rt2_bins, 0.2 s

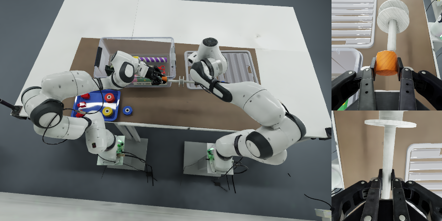R 366 -169 248, -1 0 -100, 100 7 -1, 17. L 370 41 249, 6 -77 -63, -100 -8 1, 37. Camera -240 -4 1171, 39 2 -92, 7 -100 1

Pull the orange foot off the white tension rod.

0 128 128 128 128 128 128 254 128 127 128 128 128 128 255
